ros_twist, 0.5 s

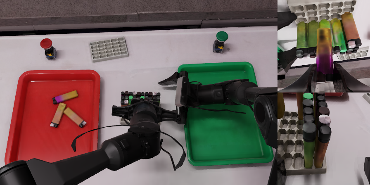R 374 -91 27, 19 83 -52, 98 -15 12, 100. L 320 -32 126, 68 -3 -74, 13 99 8, 22. Camera -2 0 871, 43 -2 -90, -6 -100 0

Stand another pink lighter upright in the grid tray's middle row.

right_twist: {linear: {x: 0.000, y: 0.000, z: 0.000}, angular: {x: 0.00, y: 0.00, z: 0.00}}
right_gripper: {position: 0.100}
left_twist: {linear: {x: -0.001, y: -0.001, z: 0.001}, angular: {x: 0.00, y: 0.00, z: 0.01}}
left_gripper: {position: 0.011}
